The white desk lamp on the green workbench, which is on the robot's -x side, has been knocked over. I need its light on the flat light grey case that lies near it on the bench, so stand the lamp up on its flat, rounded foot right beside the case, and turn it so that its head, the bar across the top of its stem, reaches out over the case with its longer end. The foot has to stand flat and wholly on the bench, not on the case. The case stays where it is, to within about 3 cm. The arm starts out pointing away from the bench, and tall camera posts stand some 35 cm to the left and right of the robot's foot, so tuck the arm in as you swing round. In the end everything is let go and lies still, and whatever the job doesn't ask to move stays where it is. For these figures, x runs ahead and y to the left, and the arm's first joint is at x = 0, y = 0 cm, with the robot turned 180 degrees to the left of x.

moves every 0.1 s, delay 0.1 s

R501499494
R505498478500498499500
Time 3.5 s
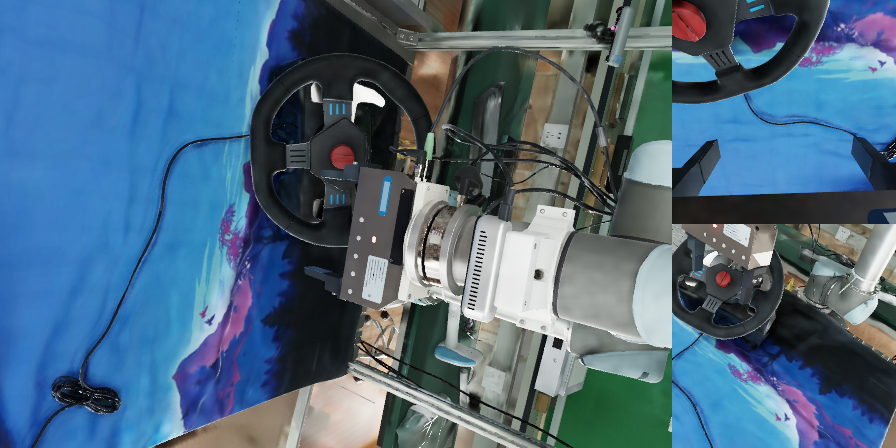C645 R607589205502600496470496405110

R512495452499497498500
R524492421499494496500
R539489392499492494500
R558488368499489493500
R551490392500491494500
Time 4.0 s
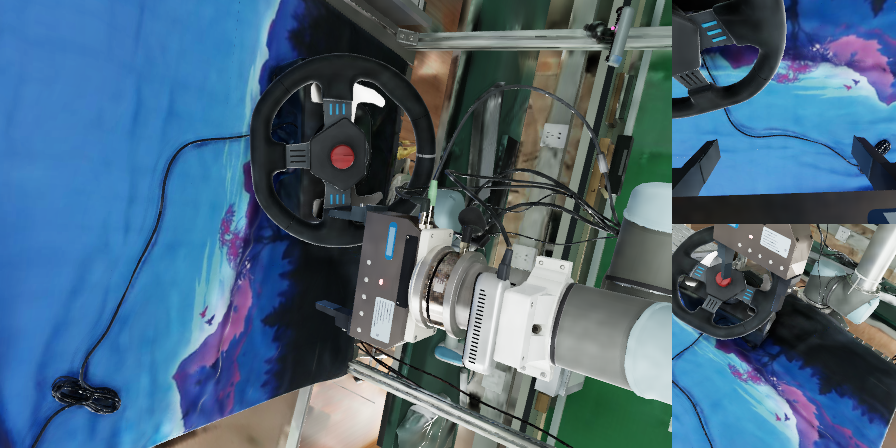C645 R613587185505600495475496403110

R569490382500490493500
R554493415501492495500
R577492401501490493500
R603492392503488492500
R589494412502490493500
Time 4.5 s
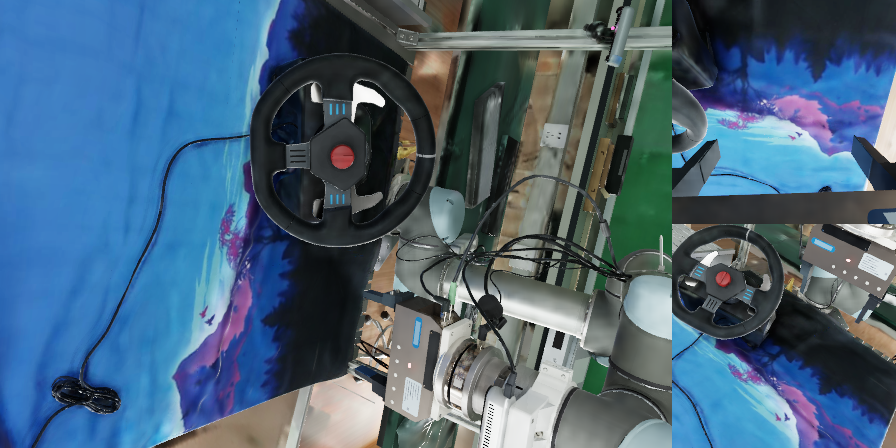C645 R630584156512599496483498401110

R614495408504488492500
R588497436503491494500
R613498435505488493500
R637499442506486492500
R615500456505488494500
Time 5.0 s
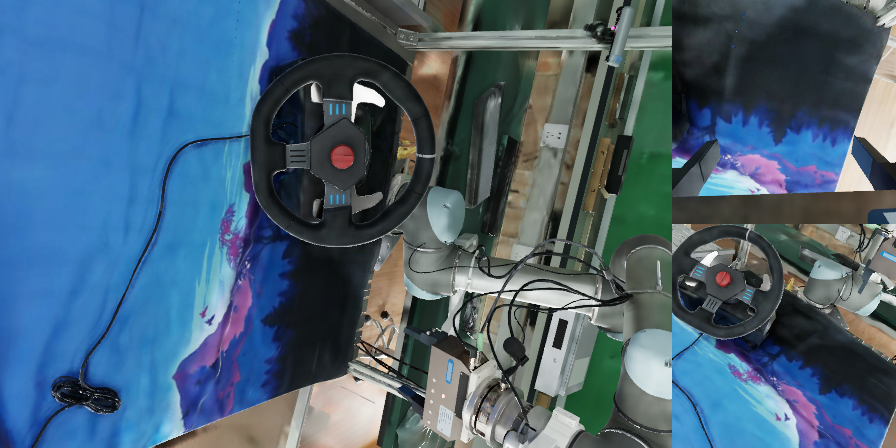C645 R664583128520598502496503400110

R634501466507487493500
R599502481506490495500
R615503491507488495500
R627506504509486495500
R603505507507489497500
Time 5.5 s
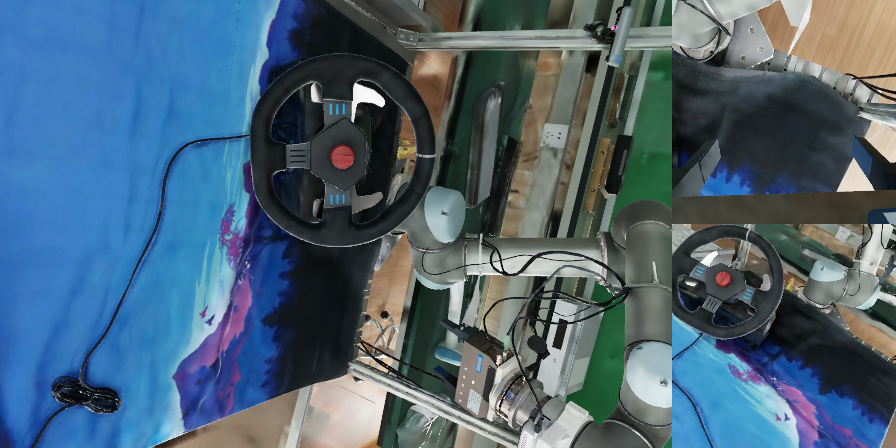C645 R696583119525596510508508401110

R610507520509488497500
R608509533509487498500
R608511544510486498500
R600512552510486499500
R585512554510488499500
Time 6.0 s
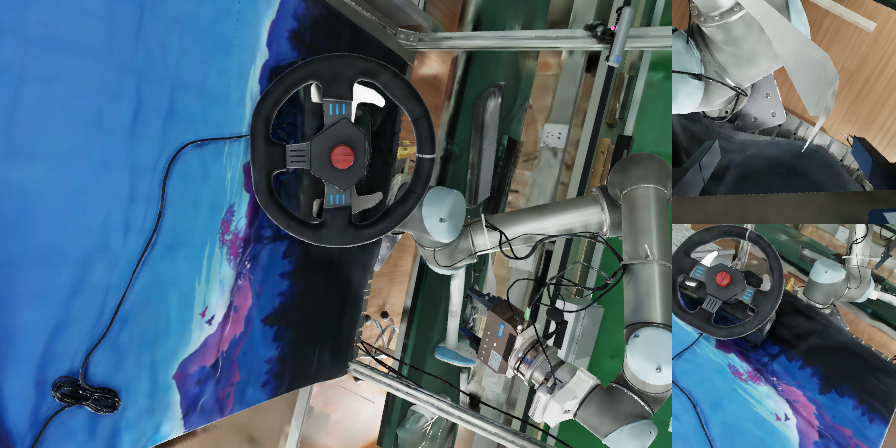C645 R730585125526594522521517404110

R566510550508490500500
R546508539506493500500
R529505527504495500500
R516503516502497500500
R508501508
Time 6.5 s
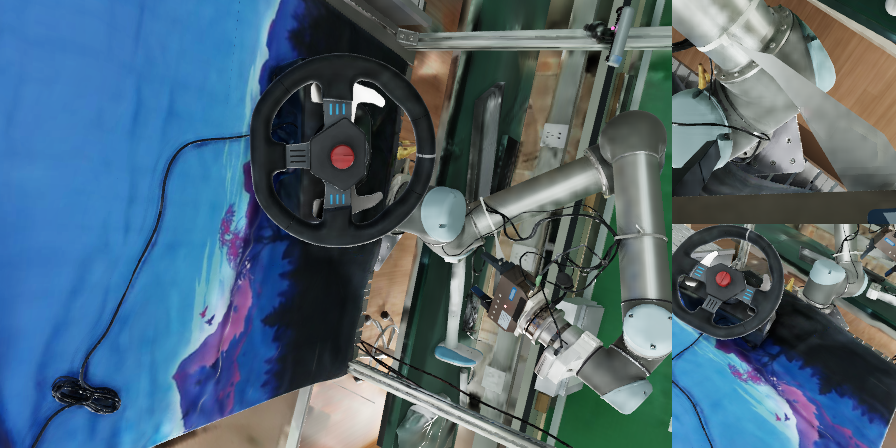C645 R749588138524592532530524408110

R504501504
R502500502
hold
hold
hold
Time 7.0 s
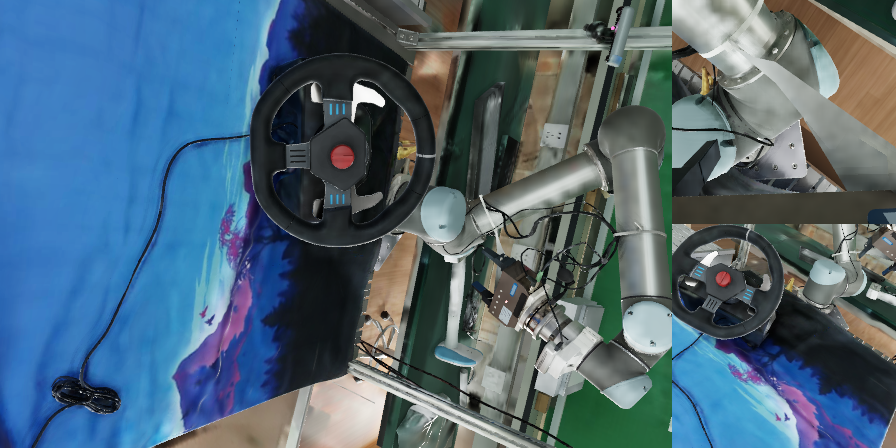C645 R751588140524592533532524408110

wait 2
R498501499500500501500
R494503495500498502500
R488506489499496504500
R480510480498493507500
R473513470497490509500
R467517458496487512500
R464521446494484515500
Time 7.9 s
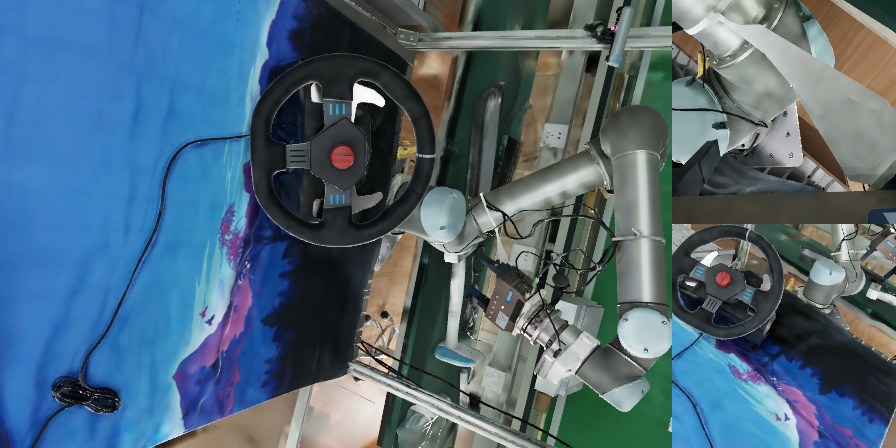C645 R747590136518593532535525410110

R464524433493482517500
R468527421491480518500
R475529409488479519500
R485530398486478520500
R499531389483477520500
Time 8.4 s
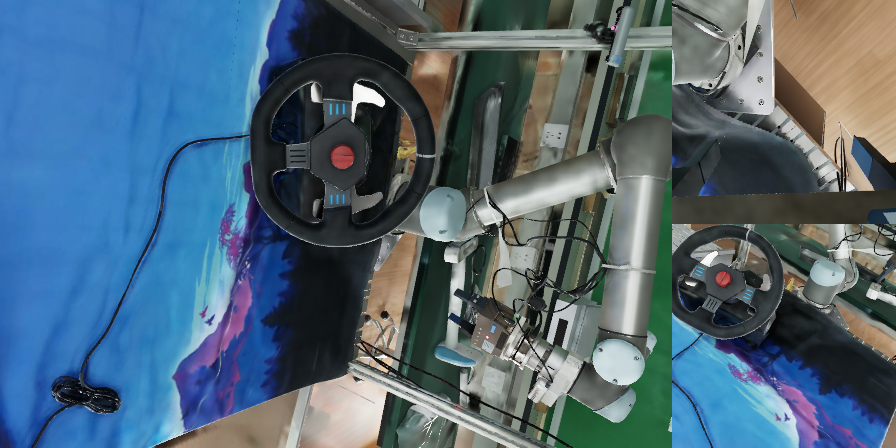C645 R735599113493597525549525416110

R514531383480476520500
R532531380478476519500
R551530380476476517500
R546522409481482512500
R560521414480482511500
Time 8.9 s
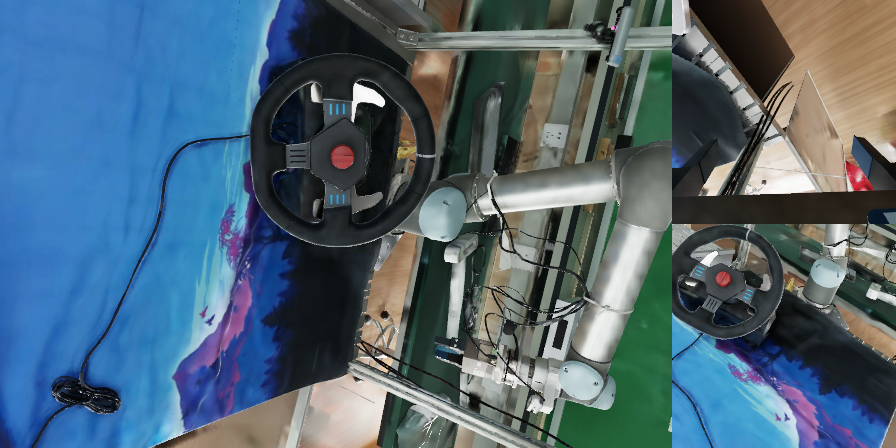C645 R740607081472596502562520425110

R573521419478482509500
R591521420475481508500
R608521425473480506500
R588516445479485504500
R596515455478485502500
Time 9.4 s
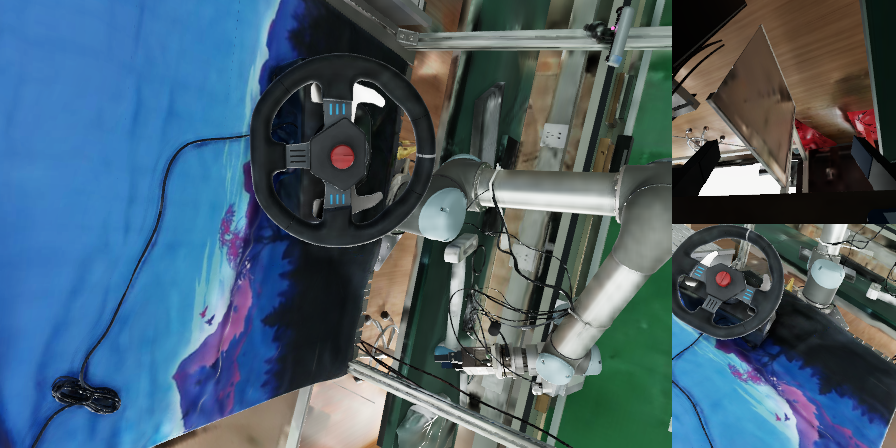C645 R766614054465589471576509436110

R601514466478486501500
R611514474476485499500
R618513484476485498500
R617512494477485496500
R612510504478486495500
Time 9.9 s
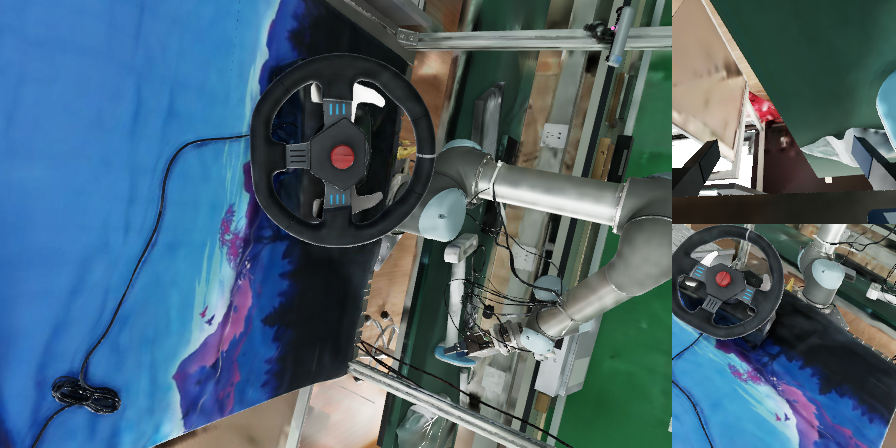C645 R794617046470580449584497446110

R602509512481487494500
R589507517483489494500
R574506518486491494500
R558505517489493495500
R541504514492495496500
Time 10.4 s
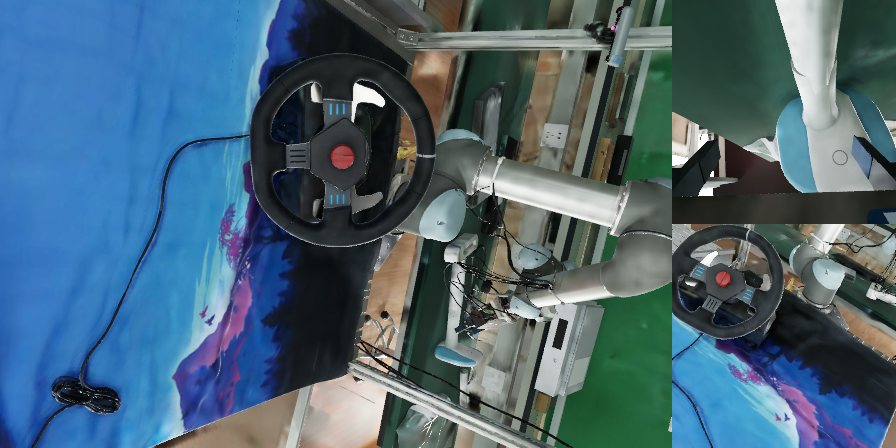C645 R823620048482570431590483459110

R526503509495497497500
R515502505497498498500
R508501503
R504500501
hold
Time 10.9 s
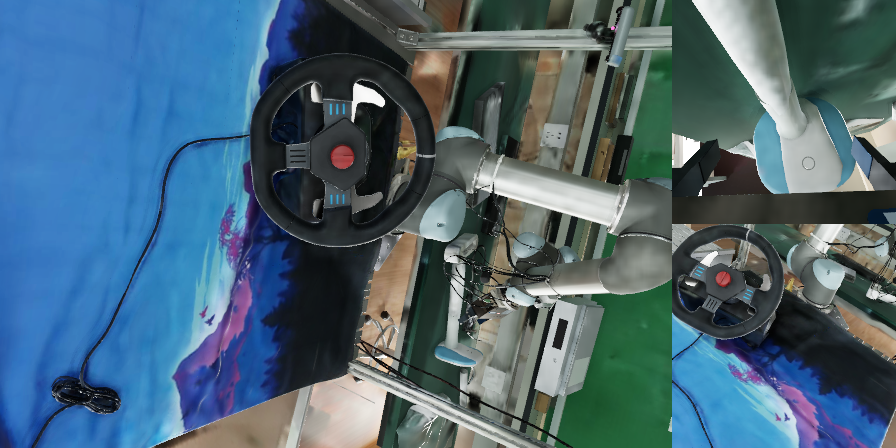C645 R831620051487566426590478464110

hold
hold
hold
R501506501504498506460
R502511503508497512460
R503515504512495517469
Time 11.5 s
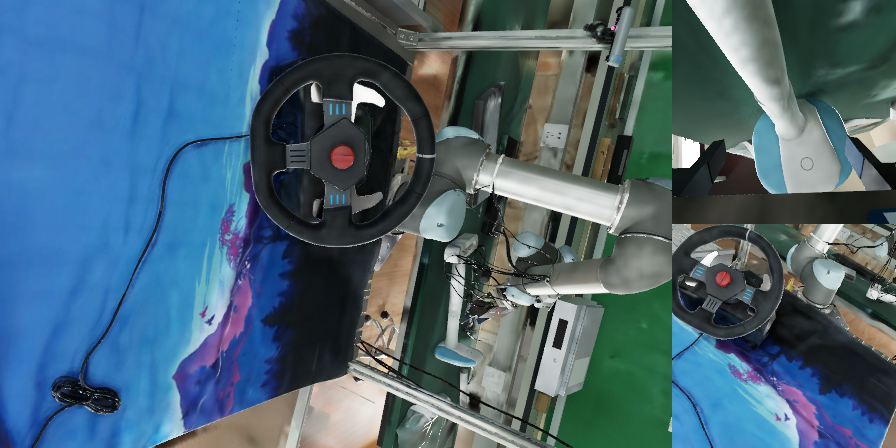C645 R832621051486567427591480464079

R504517504515494521489
R503518504516493522500
R503518503517493523500
R502518502517493524500
R501518501517492524500
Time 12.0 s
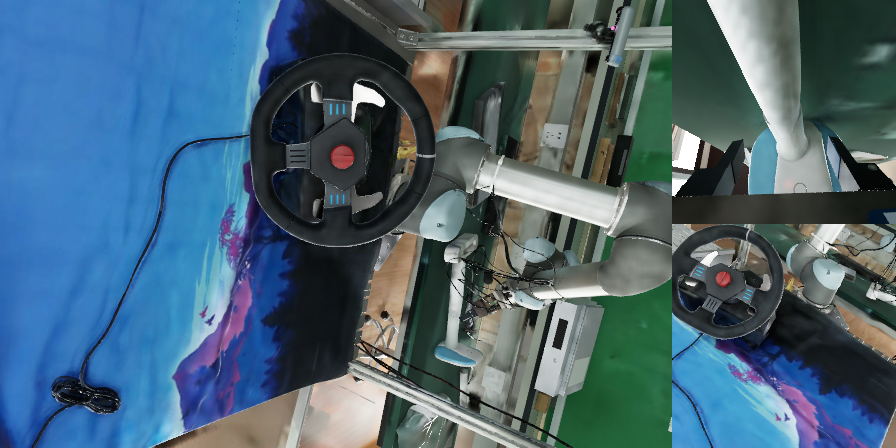C645 R833626052476573436595503468068

R500517500517492524500
R498516499517492524500
R497516497513494518500
R496517496509496512500
R495515494505498507488
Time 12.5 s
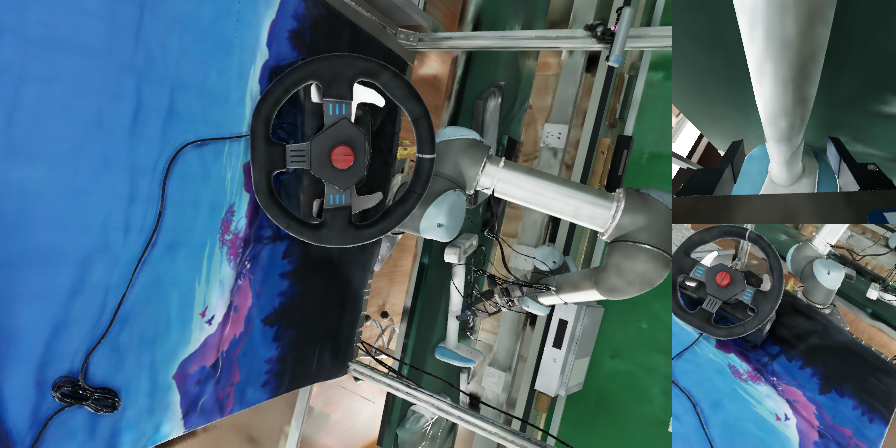C645 R833632052463576446593530478068

R495514493502499504488
R496510494501500502492
R497506496
R498503497500500500460
R498501498500500500460
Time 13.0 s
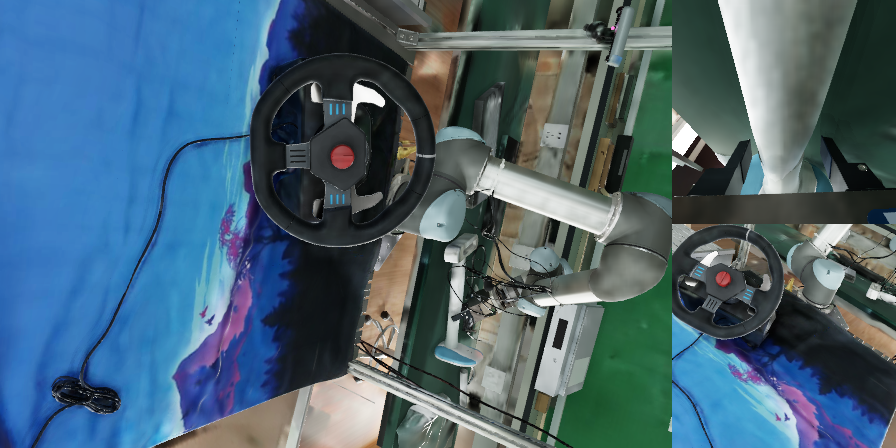C645 R832635051460575448592535480046

R499501499500500500460
R499501500500500500464
R499501500500500500464
R499501500500500500464
R499488503
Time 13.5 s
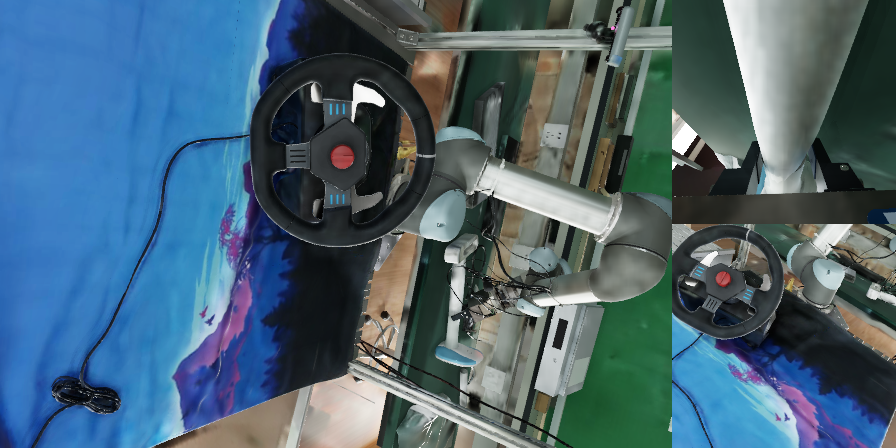C645 R832635050460575447592535480037

R498476505
R500471511503502496490
R504468515504505491490
R507470520506507487490
R508473522507509484490
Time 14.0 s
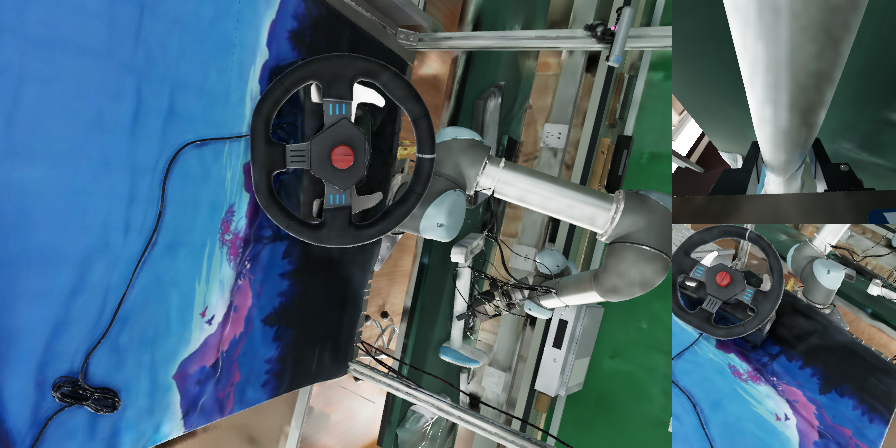C645 R832630053462577450592533480037

R508474524507509483490
R509475525508510483490
R507481519506508487490
R505486513504505491490
R503490507502503494490
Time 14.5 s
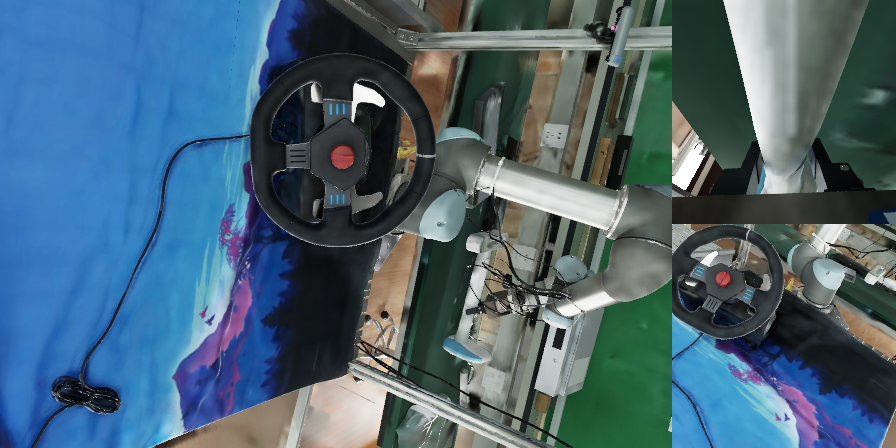C645 R834624060470586459594520473037

R501493503501502497490
R501495501
R500496500
R500497500
R500498499
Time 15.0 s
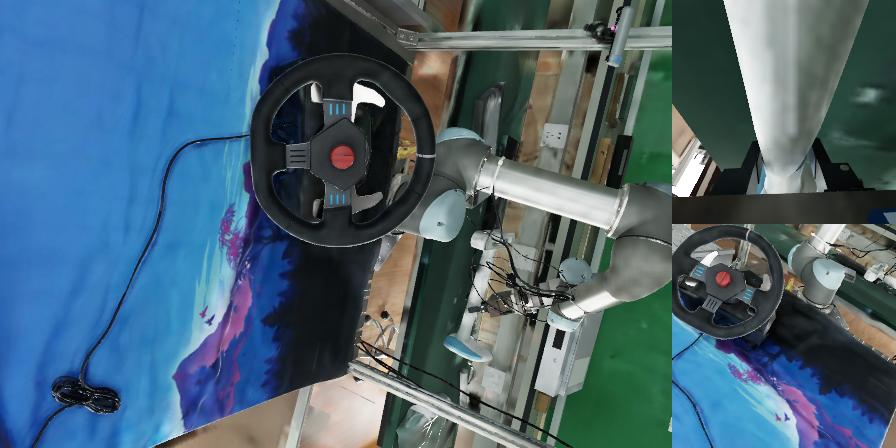C645 R835623061473588461594517471037

hold
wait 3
R502497504501501497490
R503493508503502495490
R506488514506505490490
R507484520509508486490
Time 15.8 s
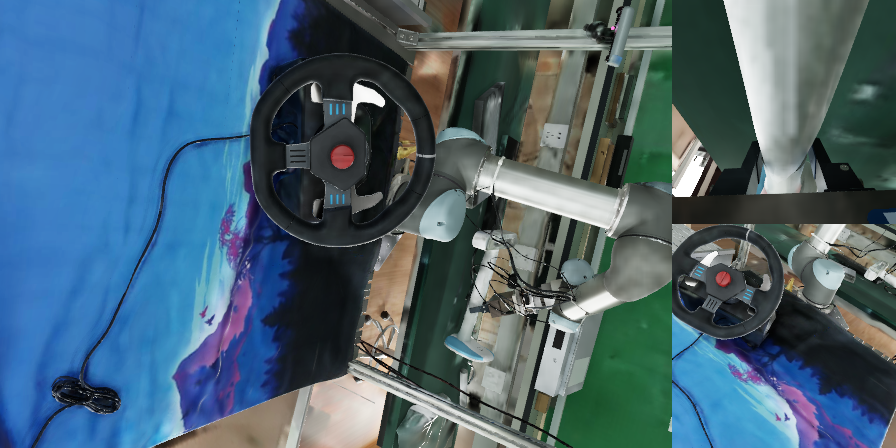C645 R835621062475589462594514470037

R510480525511510482490
R512478529513512479490
R514477531515513477490
R516476533516514476490
R517476534516515475490
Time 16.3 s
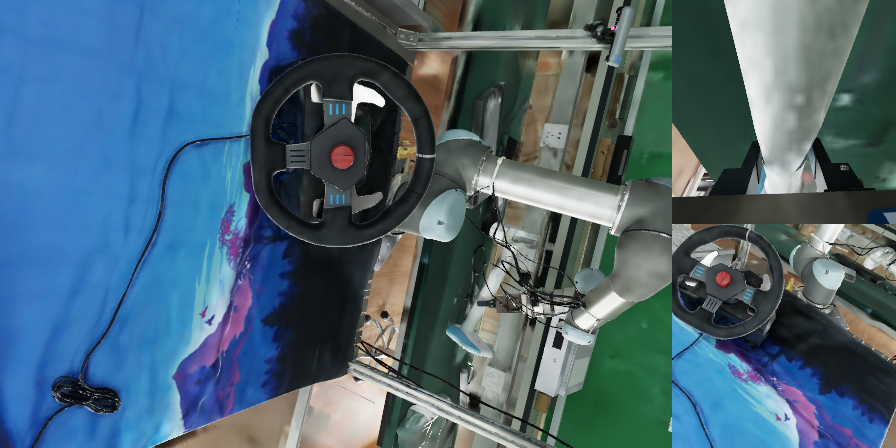C645 R838616069488596474592502462037

R518476534516515475490
R517479531515514478490
R515483528514512481490
R514485525512511483490
R511488520510509487490
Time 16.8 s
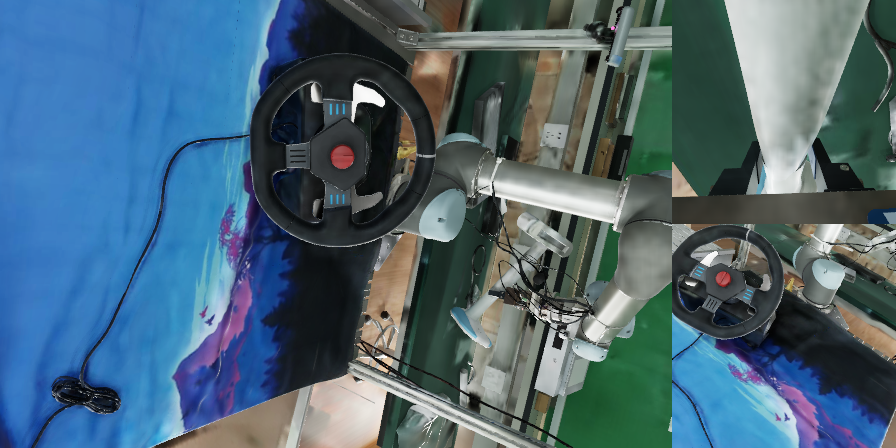C645 R843609078511599491584486447037

R511489519510508487490
R512490519510508488490
R512490520510509487490
R511492518509508489490
R512492518509508489490
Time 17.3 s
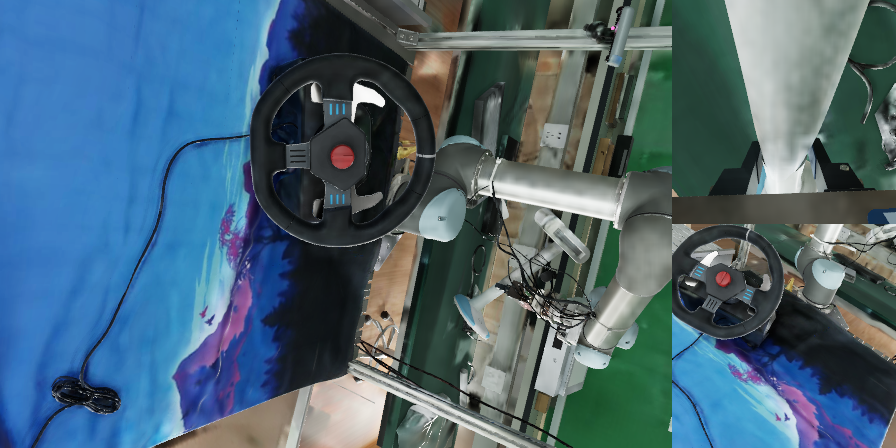C645 R847605084523597499576481438037

R513493518509508489490
R514492519510509488490
R513493516509508489490
R514493517509508489490
R515494517509509489490
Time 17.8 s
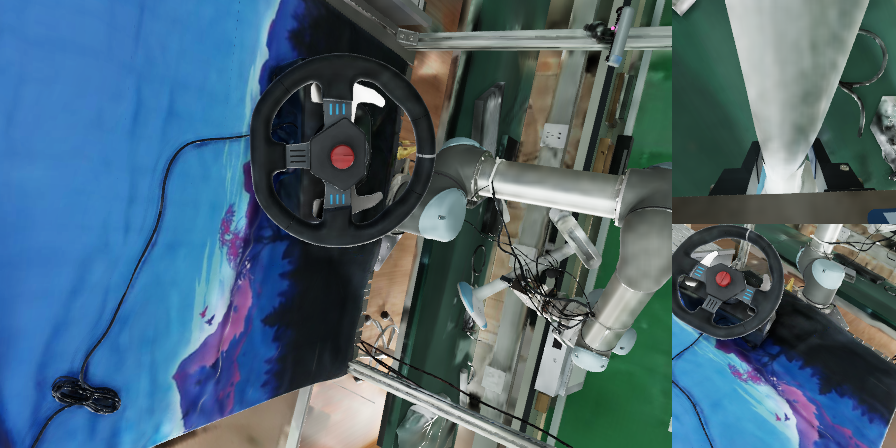C645 R850603088533594505569479431037

R516494518509509488490
R514495516509508489490
R515496517509509489490
R516496517509509489490
R517496518510509489490
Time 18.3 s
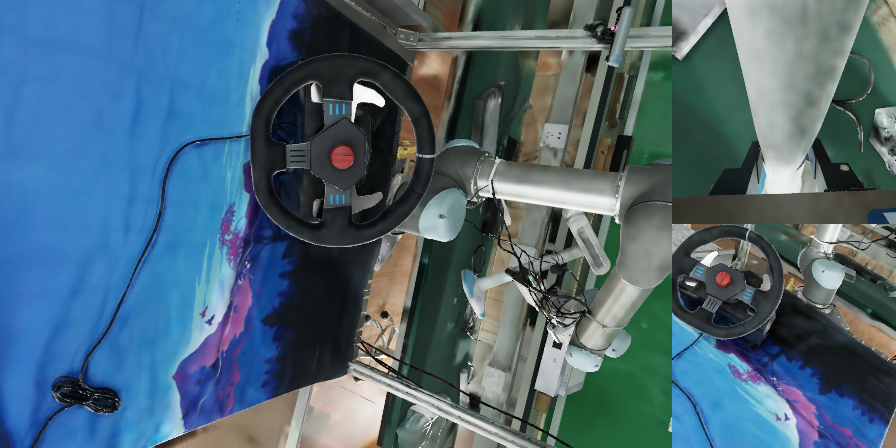C645 R854601093545589510560479423037

R516496517509509490490
R516497517509509490490
R517497517509509489490
R517498518510509489490
R517498517509509489490
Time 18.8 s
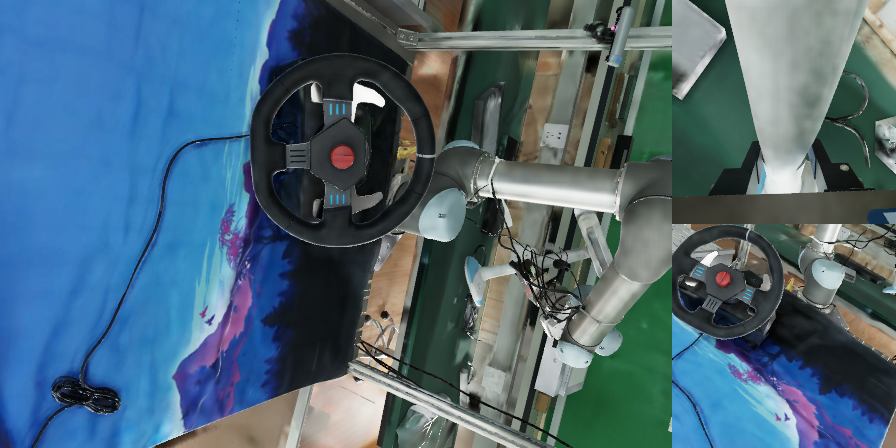C645 R859600098555583513550480416037

R517499517510509490490
R518499517510509490490
R518500517510509490490
R518500517510509490490
R518502517509509490490
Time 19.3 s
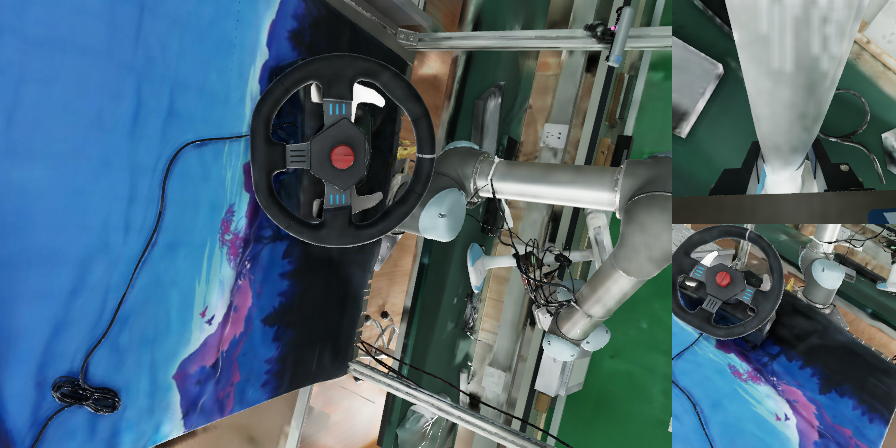C645 R864600103565575515540484410037

R517503516509508491490
R516504515509508491490
R515505515508507492490
R514505514508507492490
R511505512506505494490
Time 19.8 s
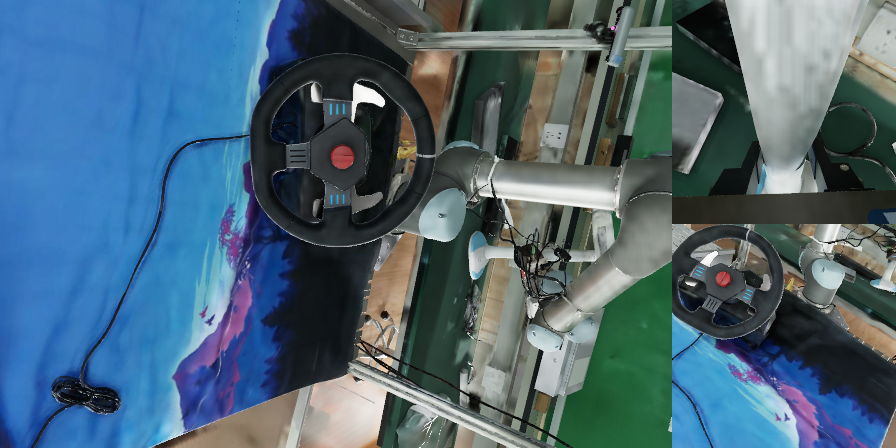C645 R869601107573567515530489405037

R510505511506505495490
R509505510505504495490
R508506509505504496490
R508506509505503496490
R507506508505503496490
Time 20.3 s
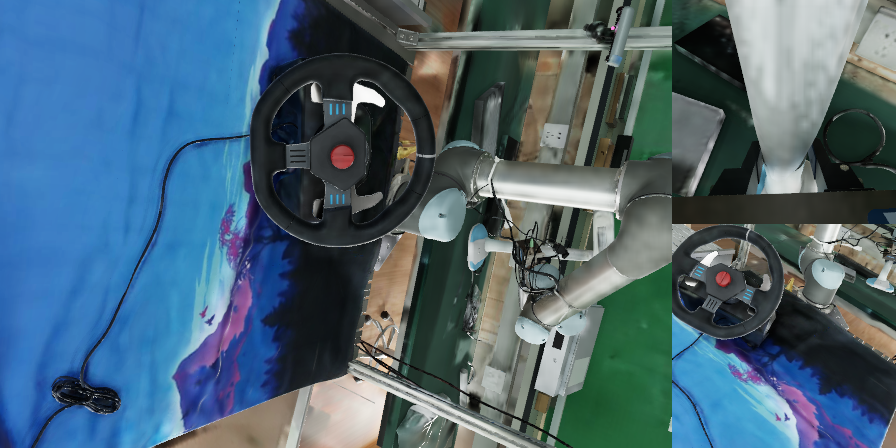C645 R872602110577562515524493403037

R507505508504503496490
R506505508504503497490
R506504507503502497490
R505504507503502497490
R505503506503502498490
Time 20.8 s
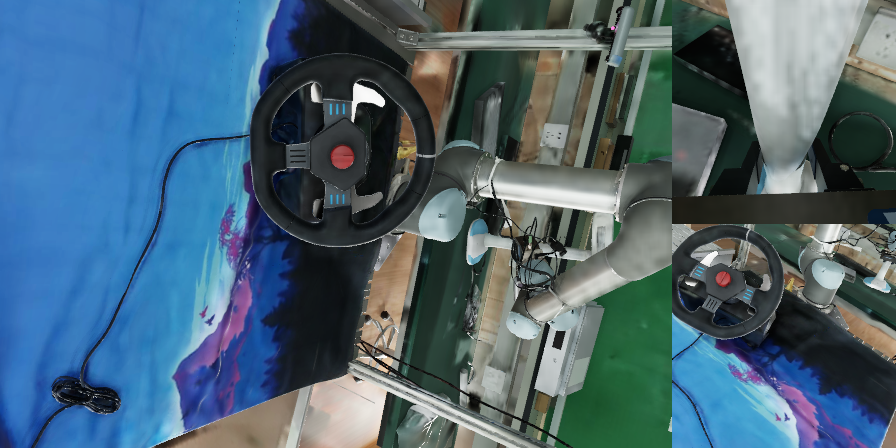C645 R874603111580559514521495402037

R504503506503502498490
R504503505503501498490
R504503505503501498490
R503503505502501498490
R503503505502501498490
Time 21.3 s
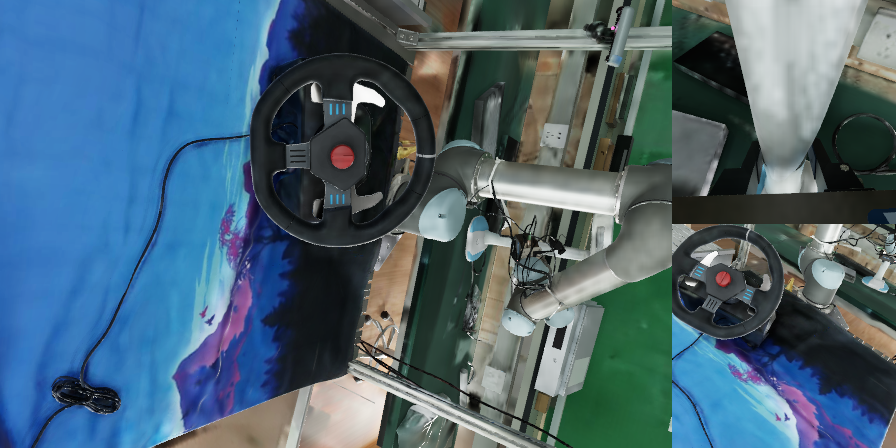C645 R875604112581557514519497402037

R503503505
R503503505502501498490
R503503505502501498490
R503503505502501498490
R503503505503501498490
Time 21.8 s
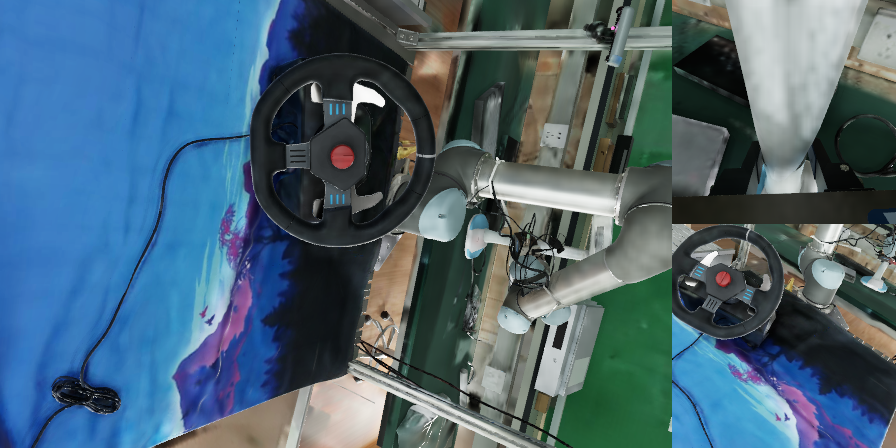C645 R876605113582555514518498402037

R503503505503501498490
R503502504
R502502504
R502501503
R501501503
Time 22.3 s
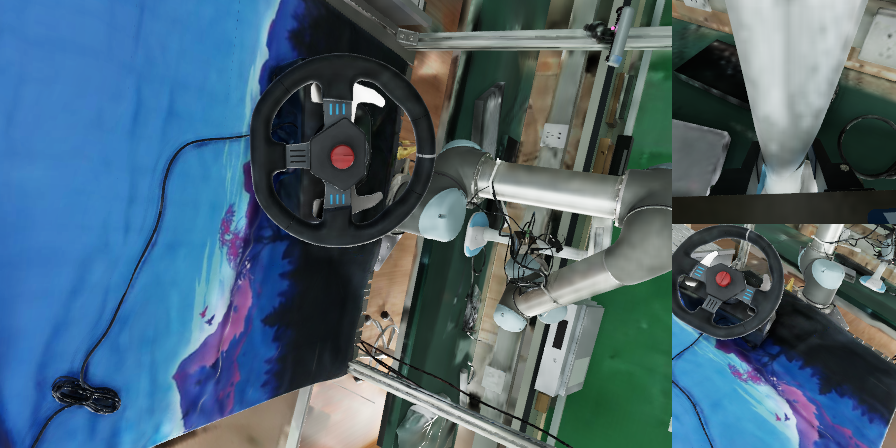C645 R876605114583554514517500401037

R501501502
R501501502
hold
hold
hold
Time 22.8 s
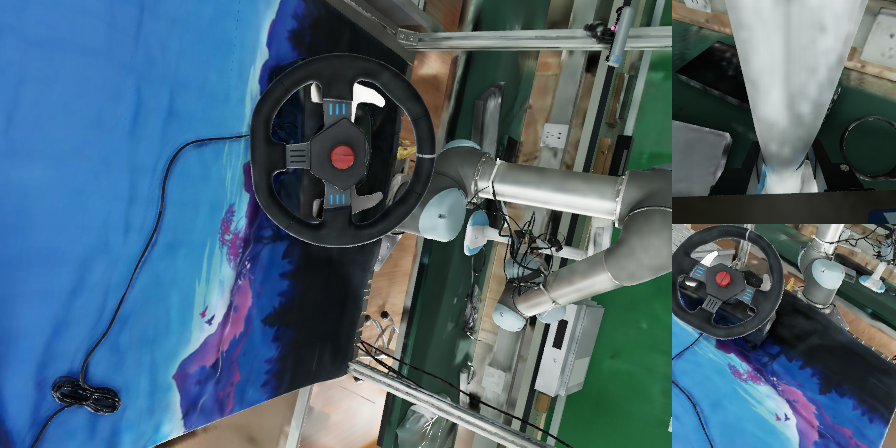C645 R877605114583553514517501401037

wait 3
R500502500
R500503500
R500505500
R499506500
R499506499
R499506499
R500506499
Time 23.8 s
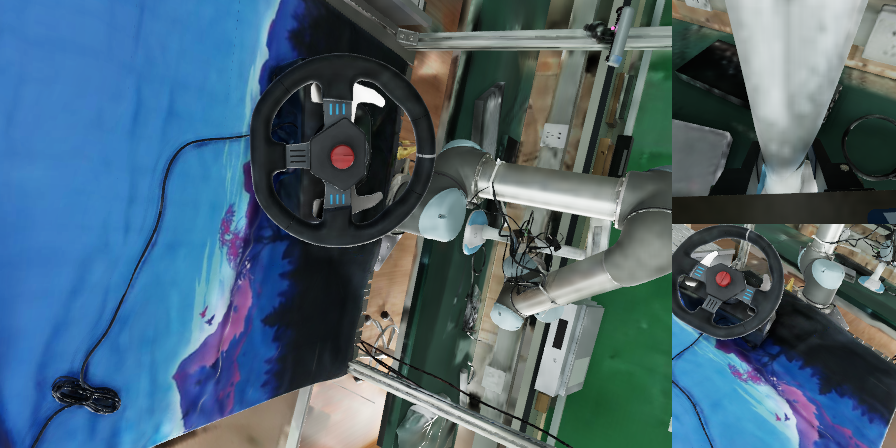C645 R877607115583553515517501401037

R500505499
R500505499
R500504499
R500504499
R499504499
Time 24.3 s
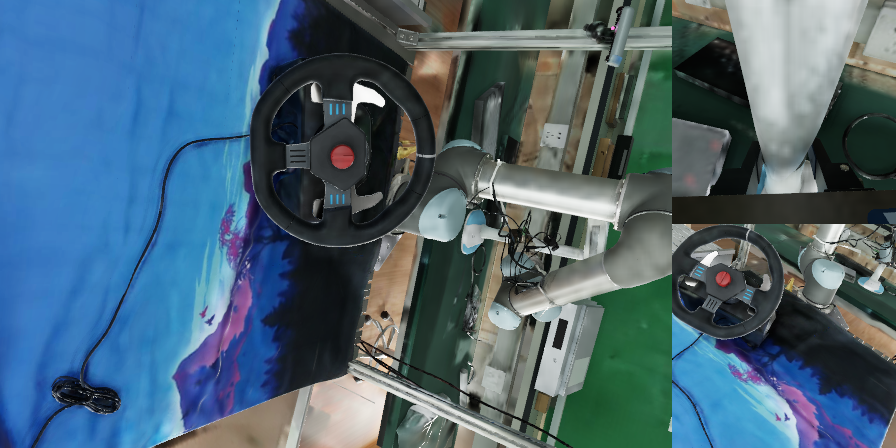C645 R877608114583553515517501401037

R499504500
R499505500
R500504499
R500504499
R500504499
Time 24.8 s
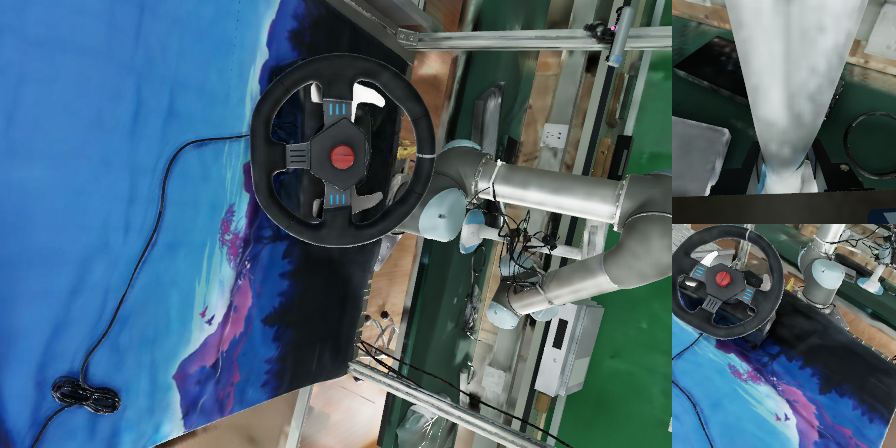C645 R877609114583553515517501401037

R500504499
R500503499
R500502499
hold
hold
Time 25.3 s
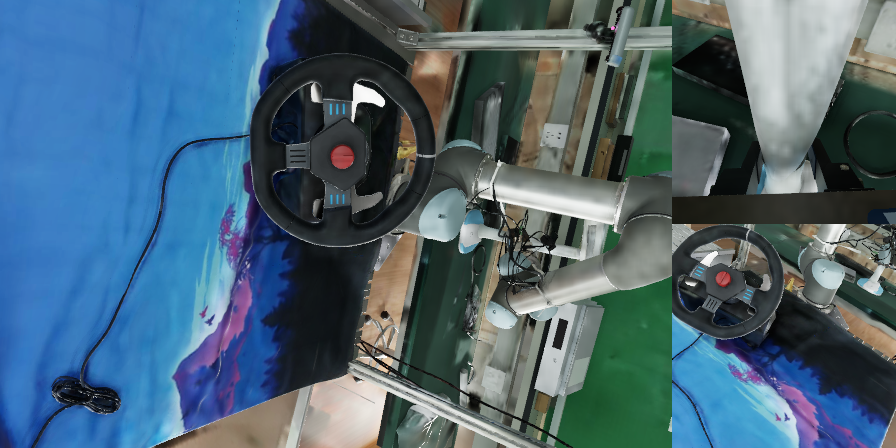C645 R877610114583553515517501401037

hold
R499500500500500500539
R499500500500500500539
R499500500500500500535
R499500500500500500516
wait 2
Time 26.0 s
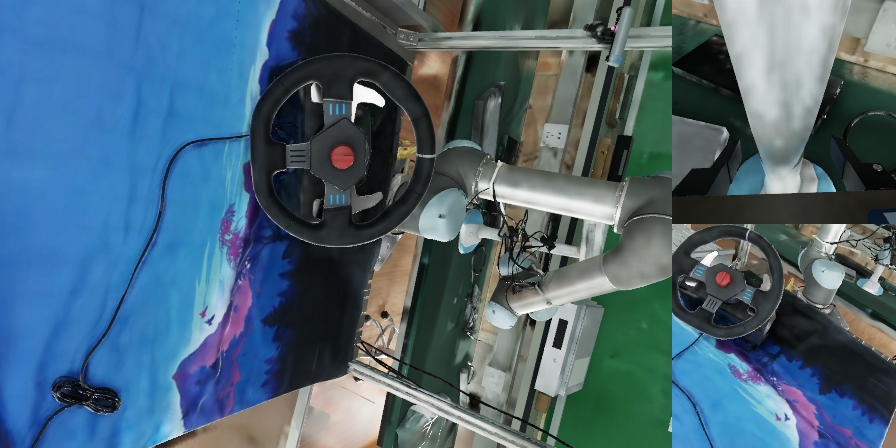C645 R876610114583553514517500401074

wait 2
R489491499
R478482497
R464471494
R454462492
R450459492
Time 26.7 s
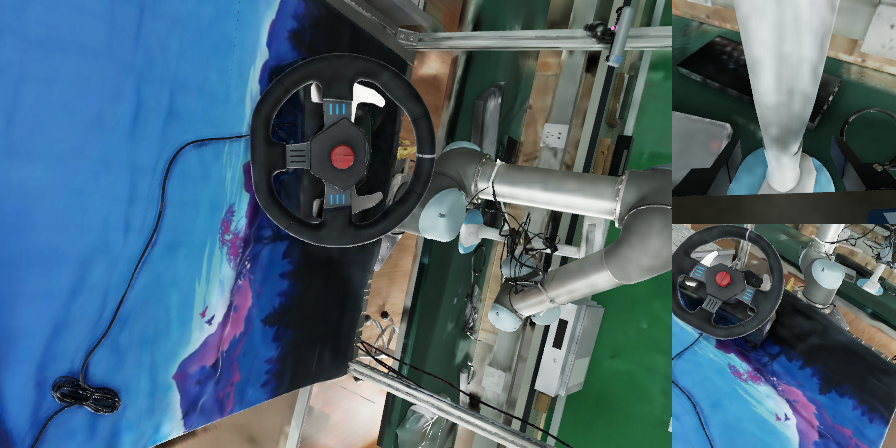C645 R872607113583553515517500401074

R450459492
R463468494
R475478496
R487487498
R494493499
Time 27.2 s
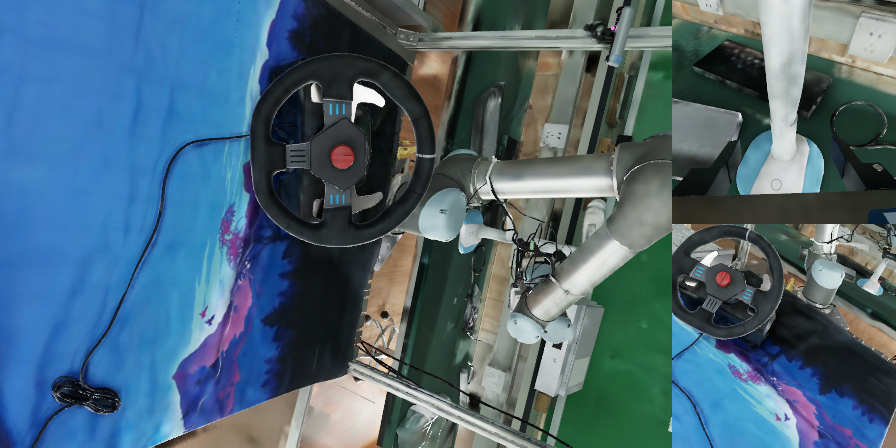C645 R859596112583553515517501401074

R497497499
R499498499
hold
hold
hold
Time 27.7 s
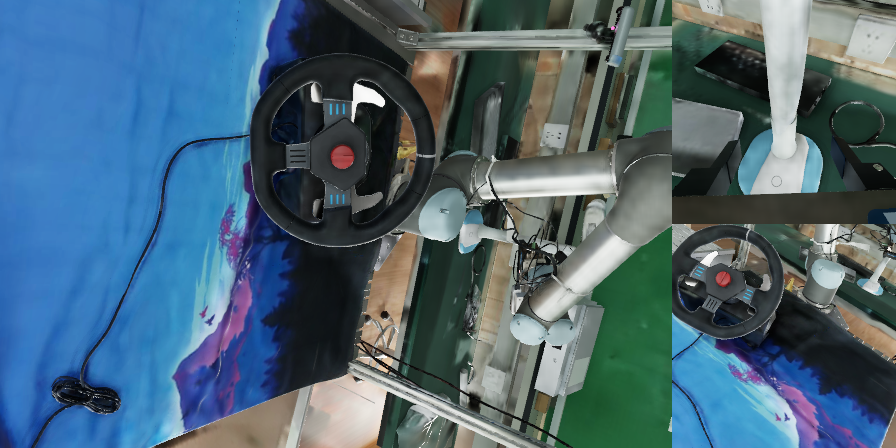C645 R858595111583553515517501401074

hold
hold
hold
hold
hold
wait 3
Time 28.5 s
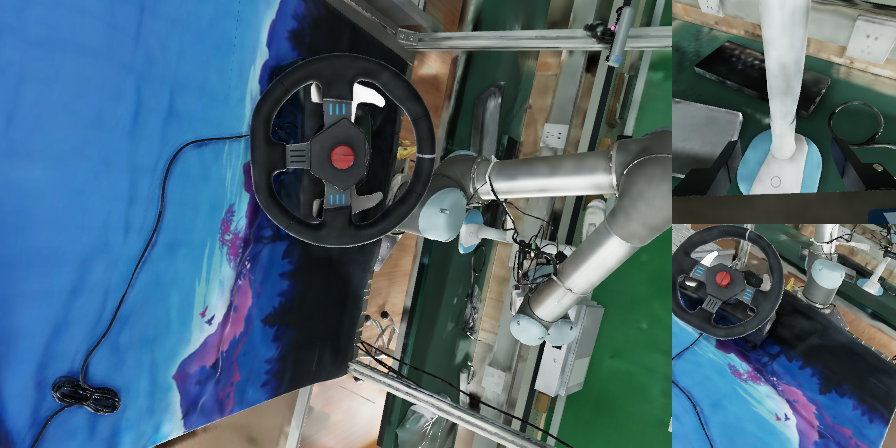C645 R858595111583553514517500401074

hold
hold
hold
hold
hold
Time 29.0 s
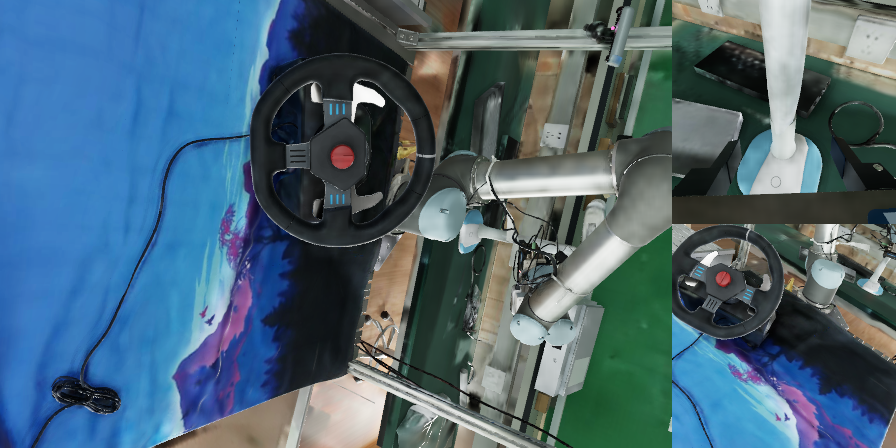C645 R858595111583553514517500401074

done
